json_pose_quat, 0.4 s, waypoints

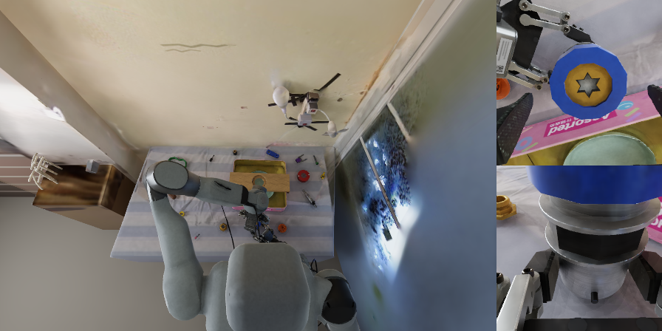R 304 19 19, 68 65 -34, 69 -72 1, 56. L 302 14 119, 1 0 -100, 30 96 0, 93. Camera 36 25 1293, 43 1 -90, 0 -100 -1
{"right": {"position": [0.304, 0.019, 0.019], "rotation": [0.211, -0.760, -0.308, -0.533], "gripper": 0.056}, "left": {"position": [0.302, 0.014, 0.119], "rotation": [0.005, 0.149, 0.989, 0.001], "gripper": 0.093}}

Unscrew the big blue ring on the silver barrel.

{"right": {"rotation": [0.210, -0.760, -0.308, -0.533], "gripper": 0.042}, "left": {"position": [0.300, 0.015, 0.088], "rotation": [0.002, 0.148, 0.989, 0.000], "gripper": 0.092}}
